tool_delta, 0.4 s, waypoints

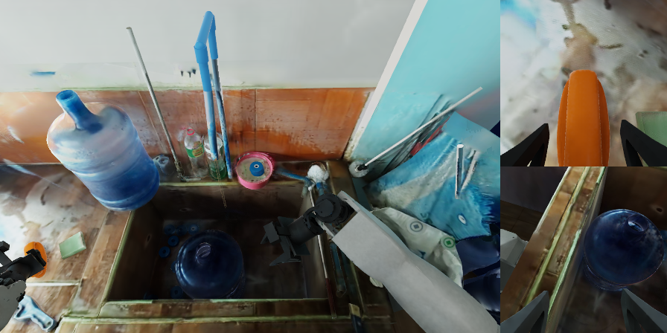R 42 658 223, -68 70 -23, -33 -1 94, 58. L -752 824 263, -49 59 64, 79 1 61, 59. Base. Camera 897, -1 79 61, 100 2 0

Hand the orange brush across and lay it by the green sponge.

R500500500500500500501 L493503500500499500502 B500500500
